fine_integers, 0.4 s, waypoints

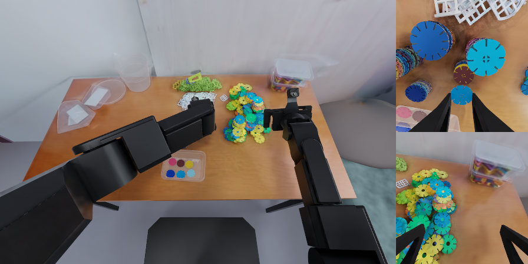R 605 -277 130, 85 -10 -52, -2 -99 17, 99. L 550 17 51, 6 1 -100, 18 -98 0, 27. Base. Camera 219 25 641, 50 0 -87, 0 -100 0
60471,-27749,13005,26089,1044,14443,9942,55039,1686,5089,-31220,-2882,-924,2690,0,0,0

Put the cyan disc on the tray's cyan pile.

60466,-27754,13028,26102,1035,14442,9942,48968,5024,8478,-31470,-418,244,2488,-28,1,2
